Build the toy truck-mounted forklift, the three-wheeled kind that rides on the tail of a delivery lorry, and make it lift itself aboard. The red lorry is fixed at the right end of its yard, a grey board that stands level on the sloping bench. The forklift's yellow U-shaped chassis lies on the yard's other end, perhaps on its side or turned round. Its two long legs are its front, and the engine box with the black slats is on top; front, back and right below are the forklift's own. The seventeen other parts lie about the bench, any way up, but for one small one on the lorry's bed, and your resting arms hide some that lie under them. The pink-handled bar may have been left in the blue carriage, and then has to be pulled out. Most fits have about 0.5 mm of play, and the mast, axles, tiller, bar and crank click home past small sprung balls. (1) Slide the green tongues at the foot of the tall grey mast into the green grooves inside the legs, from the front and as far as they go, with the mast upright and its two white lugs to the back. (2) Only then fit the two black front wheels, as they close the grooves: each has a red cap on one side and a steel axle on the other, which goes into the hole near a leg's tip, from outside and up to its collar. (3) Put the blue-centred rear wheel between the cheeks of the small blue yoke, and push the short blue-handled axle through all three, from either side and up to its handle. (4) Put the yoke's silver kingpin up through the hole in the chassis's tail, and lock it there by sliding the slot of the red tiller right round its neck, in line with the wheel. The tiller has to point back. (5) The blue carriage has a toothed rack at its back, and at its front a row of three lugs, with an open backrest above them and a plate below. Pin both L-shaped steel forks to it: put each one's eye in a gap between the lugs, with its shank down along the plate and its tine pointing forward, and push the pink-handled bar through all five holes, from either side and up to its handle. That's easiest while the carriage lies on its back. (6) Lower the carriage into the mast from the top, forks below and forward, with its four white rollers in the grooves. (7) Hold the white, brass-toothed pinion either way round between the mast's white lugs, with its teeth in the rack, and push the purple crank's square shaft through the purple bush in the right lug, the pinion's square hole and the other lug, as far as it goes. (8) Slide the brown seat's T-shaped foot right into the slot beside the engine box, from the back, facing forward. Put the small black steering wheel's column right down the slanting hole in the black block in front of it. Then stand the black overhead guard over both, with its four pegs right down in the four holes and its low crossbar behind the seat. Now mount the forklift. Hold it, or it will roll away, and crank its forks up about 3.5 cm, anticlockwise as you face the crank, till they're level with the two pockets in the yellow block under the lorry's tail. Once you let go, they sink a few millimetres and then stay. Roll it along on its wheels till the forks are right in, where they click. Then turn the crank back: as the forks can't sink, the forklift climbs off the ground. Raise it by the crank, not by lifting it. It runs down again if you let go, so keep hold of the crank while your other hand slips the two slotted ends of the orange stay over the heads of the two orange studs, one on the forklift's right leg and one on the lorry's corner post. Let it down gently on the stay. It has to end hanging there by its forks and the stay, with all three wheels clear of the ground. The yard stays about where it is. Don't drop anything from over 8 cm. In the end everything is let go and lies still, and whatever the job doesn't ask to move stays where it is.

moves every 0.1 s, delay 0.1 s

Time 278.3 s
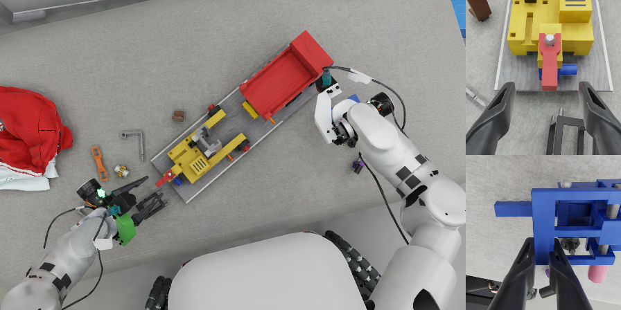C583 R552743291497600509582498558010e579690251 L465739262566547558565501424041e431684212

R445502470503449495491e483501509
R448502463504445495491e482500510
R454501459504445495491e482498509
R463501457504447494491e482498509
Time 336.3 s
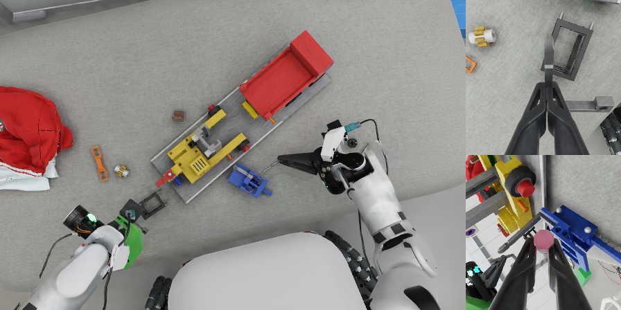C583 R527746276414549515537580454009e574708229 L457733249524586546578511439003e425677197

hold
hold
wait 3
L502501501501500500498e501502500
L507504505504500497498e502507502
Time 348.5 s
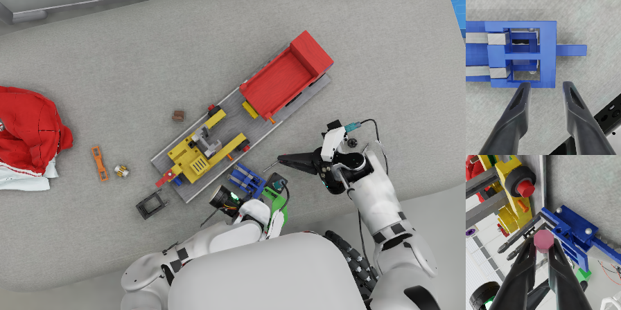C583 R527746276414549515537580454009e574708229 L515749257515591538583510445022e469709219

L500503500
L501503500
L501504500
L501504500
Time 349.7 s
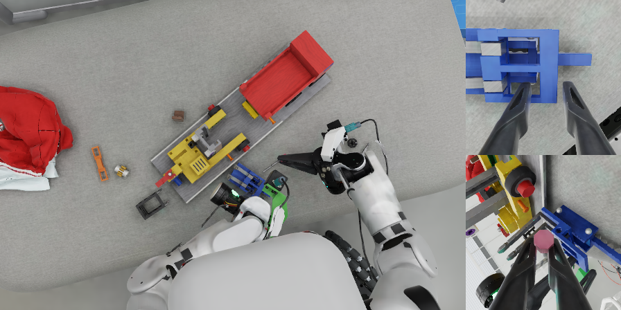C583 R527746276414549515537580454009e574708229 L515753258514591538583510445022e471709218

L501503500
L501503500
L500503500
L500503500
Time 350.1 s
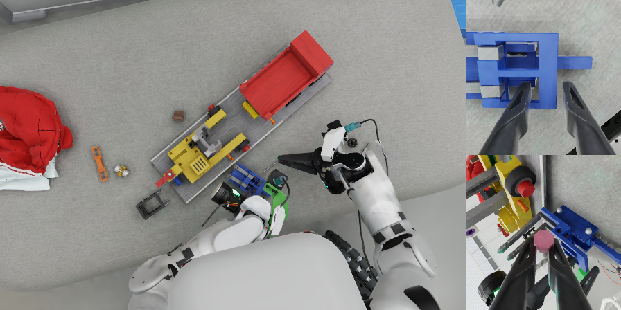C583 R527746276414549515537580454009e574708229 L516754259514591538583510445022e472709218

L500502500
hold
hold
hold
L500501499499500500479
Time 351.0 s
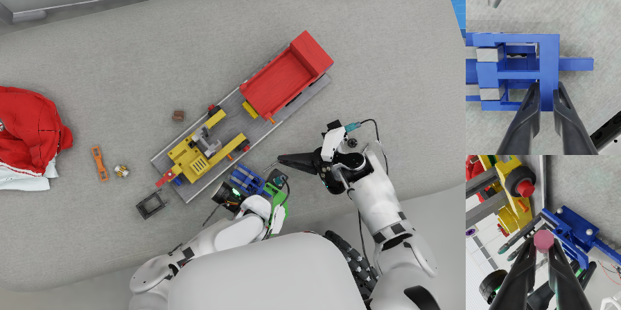C583 R527746276414549515537580454009e574708229 L516754259515591538583509445010e472709218

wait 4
L500499500
L500497500
L500494500499503500492
L499493500499506500492
L499492500499510500492
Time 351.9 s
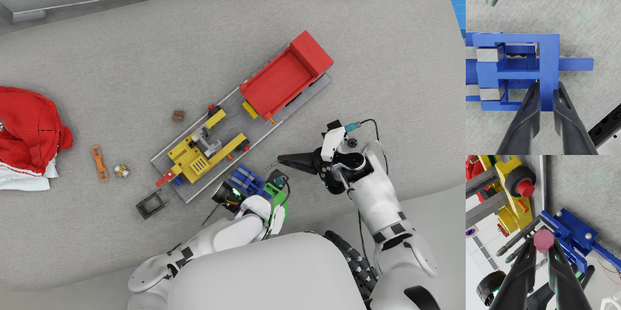C583 R527746276414549515537580454009e574708229 L516753258516592536581508442010e471709218

L499492499499513500492
L498491500499513500492
L498491499499513500492
L498492499499512500492
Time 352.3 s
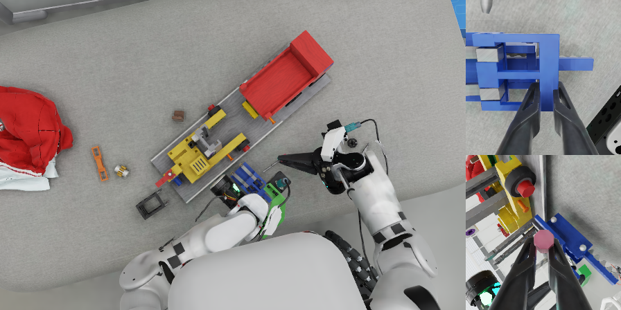C583 R527746276414549515537580454009e574708229 L516750257522593530569506428010e468708220

L499493499499511500492
L499494500499508500492
L499496500500505500492
L499497501
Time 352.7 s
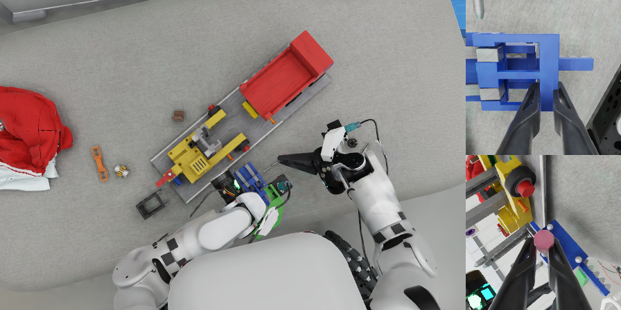C583 R527746276414549515537580454009e574708229 L515747257526593524558505419010e466707222

hold
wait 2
R500500499
R500501498499501500491
R500501498
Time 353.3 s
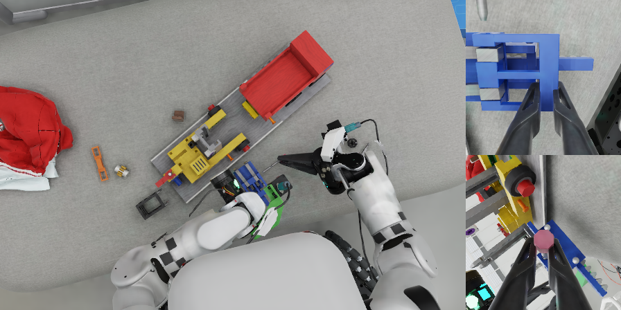C583 R527746276414549515537580453009e574708229 L515747257527593524557505418010e465706222

R498501498
R497500498
R497500498
R497500498
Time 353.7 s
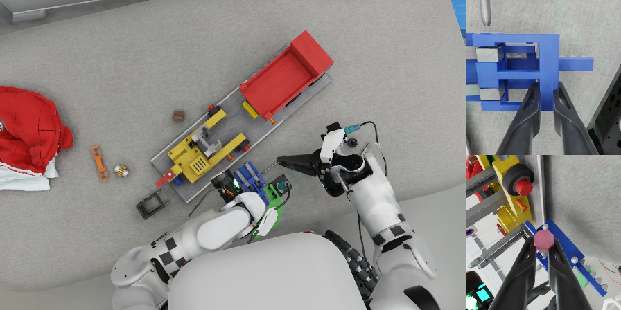C583 R527746276414549516537580453009e574708228 L515747257527593525557505418010e465706222

R497501498
R498501498
R498500498
R497500497
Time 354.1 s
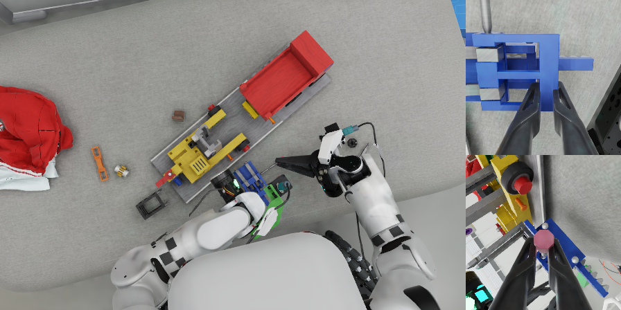C583 R526746275414549516537580453009e574708228 L515747257527593525557505418010e465706222

R497500498
R498501498
R497501498
R496501497
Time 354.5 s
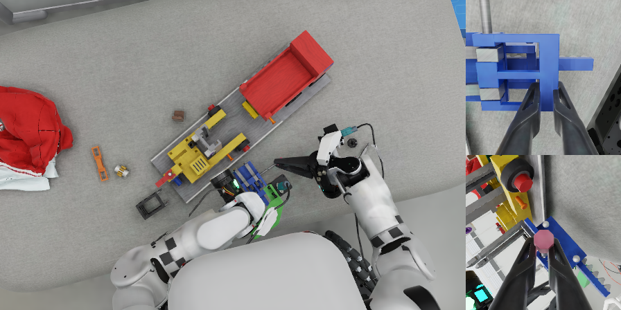C583 R525746275414549516537580453009e574709227 L515747257526593524557505418010e465706222

R497501496
R497501497
R497501497
R497501497
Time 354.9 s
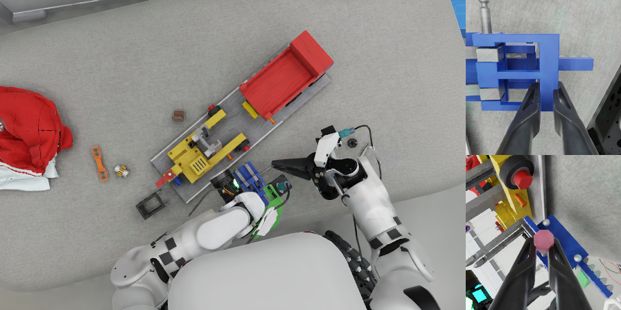C583 R524746274414549516537580453009e573709227 L515747257526593524557505418010e465706222

R497501497
R497501497
R497501497
R497501497
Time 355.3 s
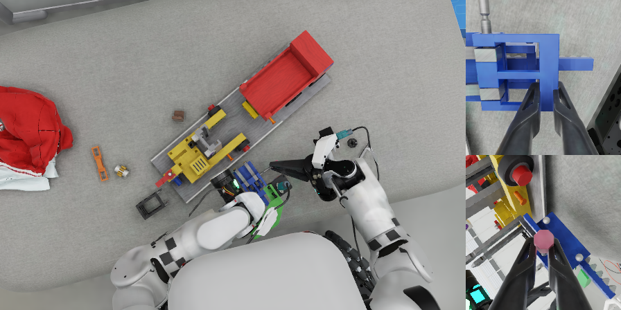C583 R523746273414549516537580453009e573709226 L515747257527593524557505418010e465706222

R497501497
R497501497
R497501497
R497501497
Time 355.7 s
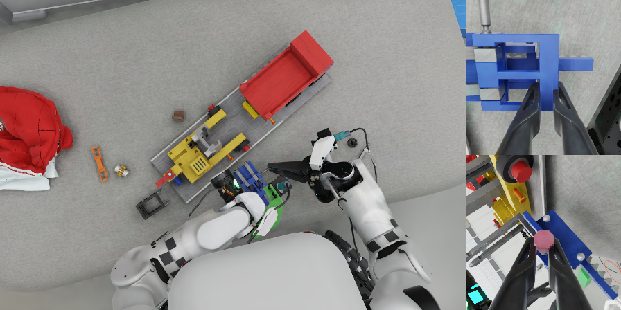C583 R522746272414549516537580453009e573709226 L515747257527593524557505418010e465706222

R497501497
R497501497
R497501497
R497501497
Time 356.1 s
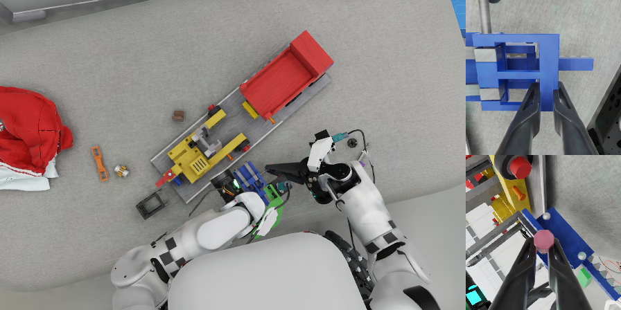C583 R521746272414549516537580453009e572710225 L515747257527593524557505418010e465706222

R497501497
R497501497
R498501497
R498501497
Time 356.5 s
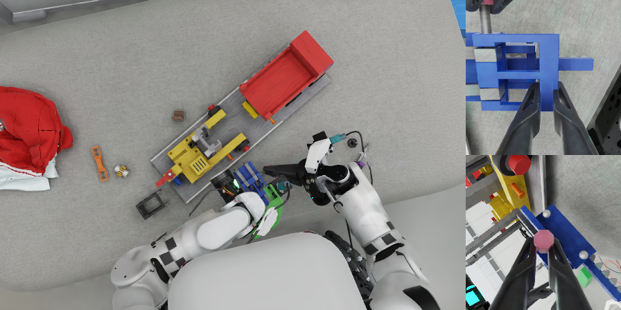C583 R520746271414549516537580453009e572710225 L515747257527593524557505418010e465706222

R498501498
R497501497
R497501497
R497501497
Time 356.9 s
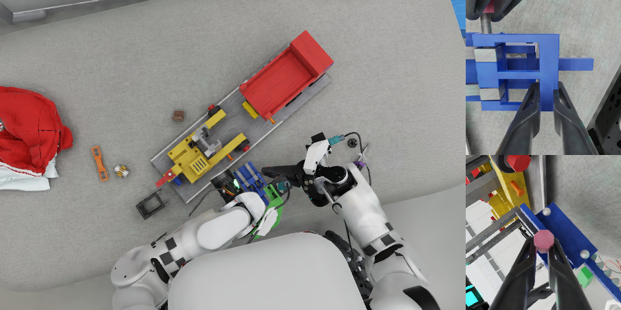C583 R519746270414549516537580453009e572710224 L515747257527593524557505418010e465706222

R498501498
R498501498
R498501497
R497501497
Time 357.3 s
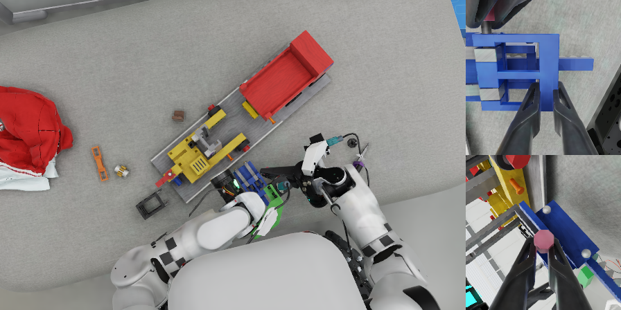C583 R518746270414549516537580453009e571710224 L515747257527593525557505418010e465706222

R497501497
R498501497
R498501498
R497501498
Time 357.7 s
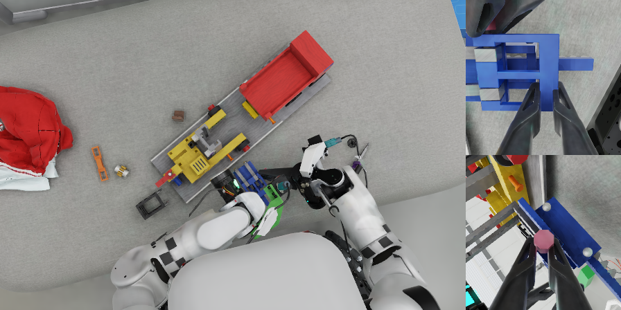C583 R518746269414549516537580453009e571710224 L515747257527593525557505418010e465706222

R497501497
R498501498
R498501498
R499501498
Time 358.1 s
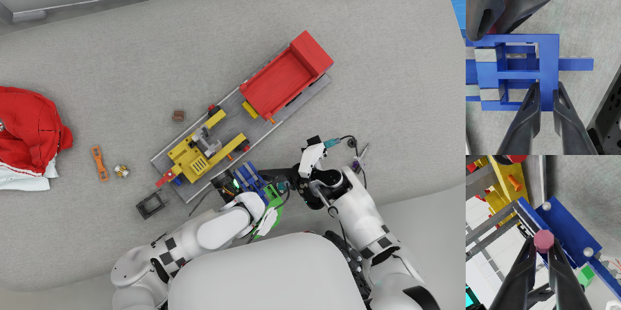C583 R517746269414549516537580453009e571710223 L515747257526593524557505418009e465706222

R499501498
R500501499
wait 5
R500501499500500499514
R500501499500500500513
R500500499500500500510
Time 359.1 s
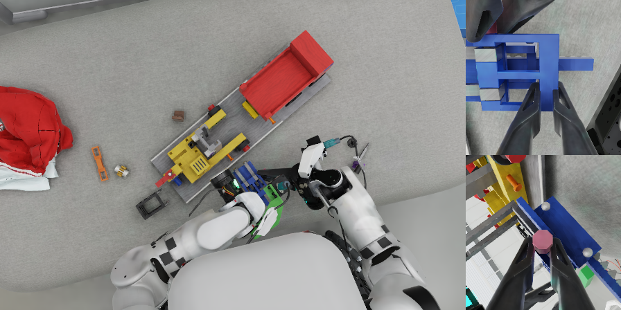C583 R517747269414549516537580453016e571711223 L515747257527593525557505418009e465706222

hold
hold
hold
hold
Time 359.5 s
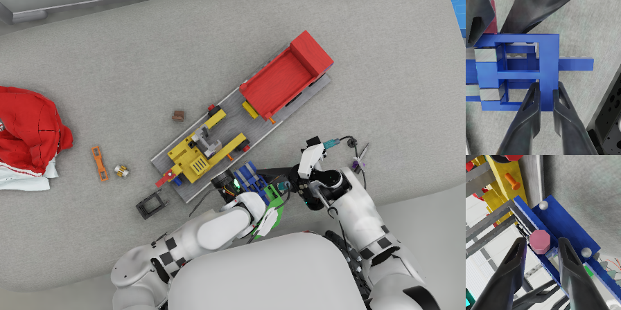C583 R517746269414549516537580453021e572710223 L515747257527593525557505418010e465706222

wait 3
R506497500e505499498
R516491498e513496494
R519490496e515495492
R510496497e508497496
R502500499
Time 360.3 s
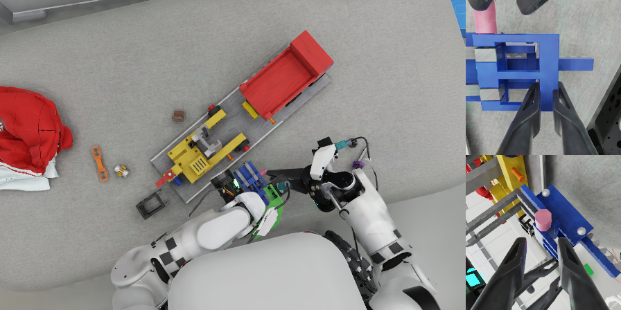C583 R522744268414549516537580453021e575709221 L515747257527593525557505418010e465706222

hold
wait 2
L499498502e498498502
L497492506500504498492e493494507
L494483511501508495492e485488512
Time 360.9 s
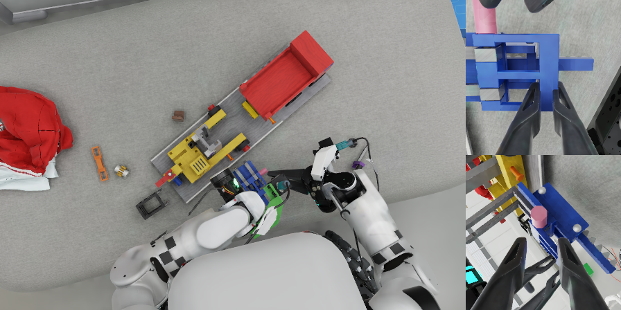C583 R522744268414549516537580453021e575709221 L515746257527593524556505417010e464705223

L491474514502510494492e480482516
L490468514503512494492e478478516
L491466512503512493492e478476515
L492468508502510493492e480476512
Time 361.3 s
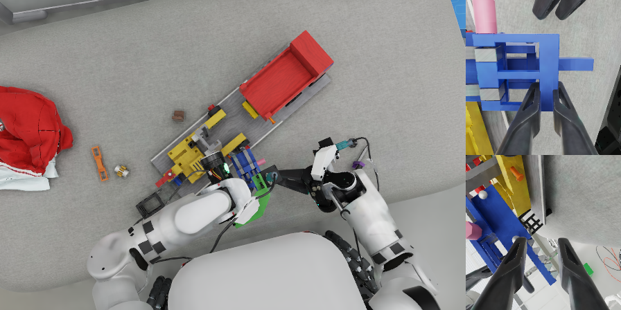C583 R522744268414549516537580453021e575709221 L511735262539590520543502410010e457698229

L493473505501508495492e485480509
L496483502501505497492e491487505
L499493501e496495502
hold
